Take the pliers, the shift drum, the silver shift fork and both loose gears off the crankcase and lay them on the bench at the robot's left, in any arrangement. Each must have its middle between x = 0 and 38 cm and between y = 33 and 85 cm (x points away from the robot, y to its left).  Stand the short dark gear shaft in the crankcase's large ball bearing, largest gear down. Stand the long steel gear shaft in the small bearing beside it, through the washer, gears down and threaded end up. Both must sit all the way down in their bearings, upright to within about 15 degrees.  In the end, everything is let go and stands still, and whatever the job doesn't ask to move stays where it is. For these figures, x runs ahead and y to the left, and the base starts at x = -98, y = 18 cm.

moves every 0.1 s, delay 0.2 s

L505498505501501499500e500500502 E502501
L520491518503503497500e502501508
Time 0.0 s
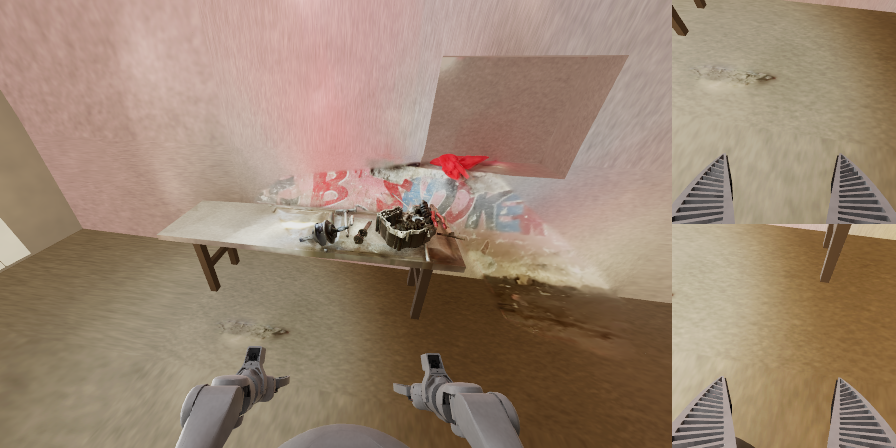C532 R564716343499587549600501500119e553608228 L447713350502585552600498500118e437608230 E500533

L542478537507506495500e504502517
L565463555511509493500e507502526
L585448568514513490500e509502534
L603431576517516488500e511500542
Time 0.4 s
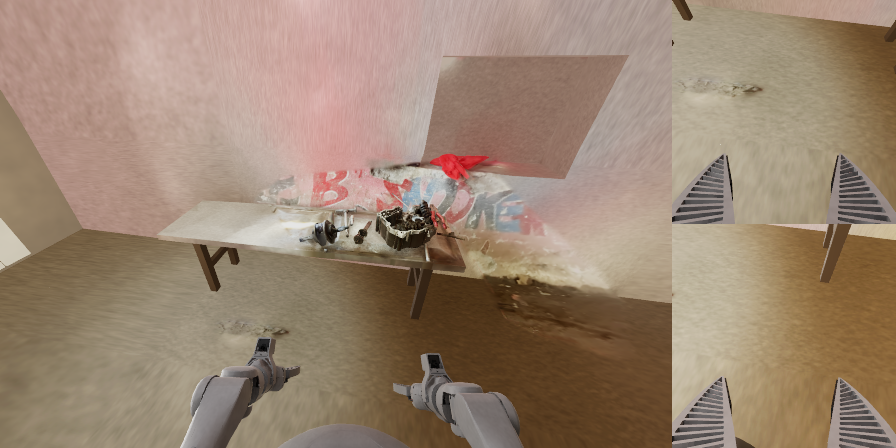C532 R564716343499587549600501500119e553608228 L459707360509582557600494493118e438608234 E500533

L618412576520519487500e512497549
L573440546513511492500e508497531
L578430541514513492500e509494535
L620398541519522489500e514489550
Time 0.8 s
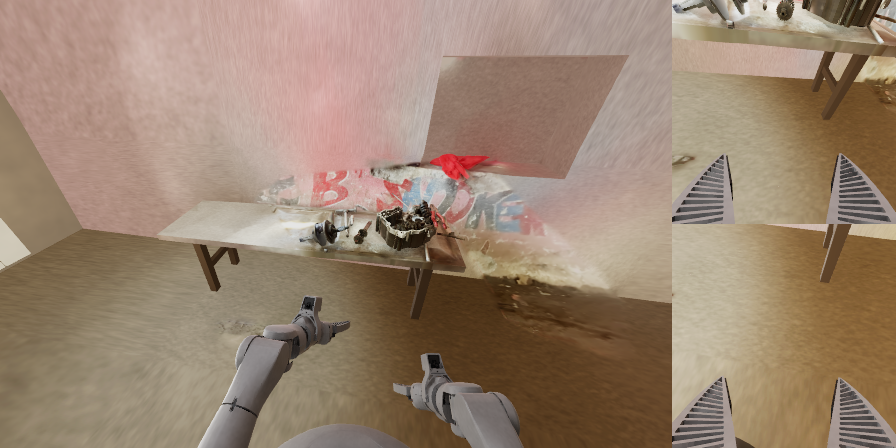C532 R564716343499587549600501500119e553608228 L500680386535564568593483469118e442608250 E500533

L585419531515516492500e510491537
L585412520516516493500e511487539
L625384501521526491500e516479552
L587410500516519493500e512483538
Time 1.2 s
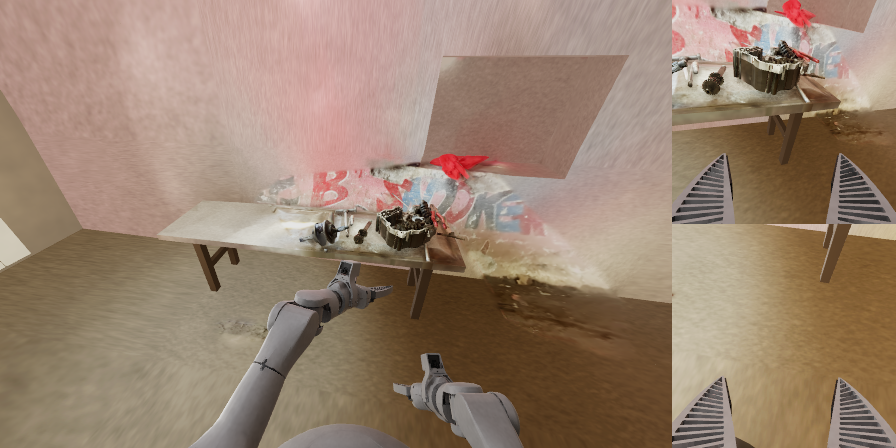C532 R564716343499587549600501500119e553608228 L538648397558545568581482444118e447604265 E500533

L581411487517520495500e512479539
L614392454523530496500e518467550
L578417467518521496500e513475536
L566428455518521498500e513471535
